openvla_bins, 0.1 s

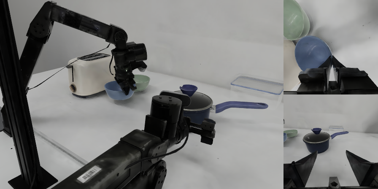R 139 70 666, 56 -13 82, 83 18 -53, 88. L -64 -8 983, 5 75 66, 44 57 -69, 4. Camera 433, 0 -92 -38

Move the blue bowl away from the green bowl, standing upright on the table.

128 128 128 128 128 128 255 128 128 128 128 128 128 0
